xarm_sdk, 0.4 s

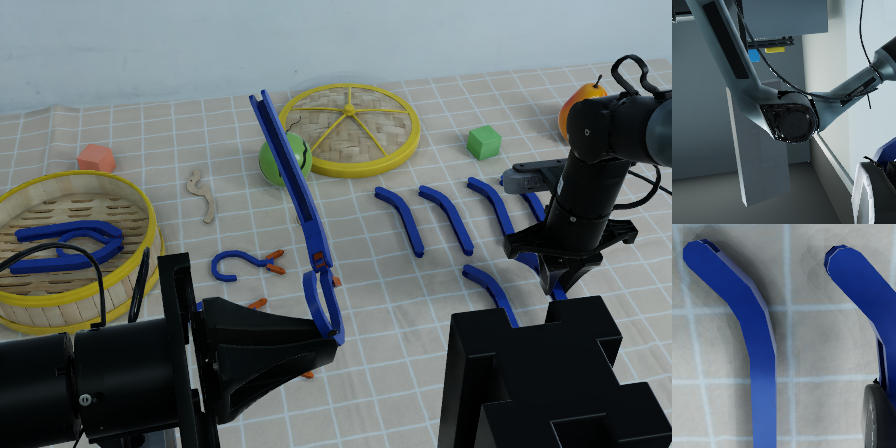R 356 -254 40, -1 1 -100, 2 -100 -2, 11. L 122 54 312, 12 -99 -10, 99 11 11, 5. Camera -111 76 647, 70 -11 -71, -16 -99 0
right.set_servo_cartesian([356.2, -254.1, 39.5, -179.1, 0.5, 1.0])
right.set_gripper_position(97)
left.set_servo_cartesian([121.9, 54.2, 312.4, 134.2, 81.5, 50.8])
left.set_gripper_position(46)

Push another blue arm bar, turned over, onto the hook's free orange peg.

right.set_servo_cartesian([317.6, -176.9, 100.2, -159.4, -11.4, 23.3])
right.set_gripper_position(0)
left.set_servo_cartesian([122.1, 54.1, 312.2, 134.4, 81.6, 51.0])
left.set_gripper_position(0)
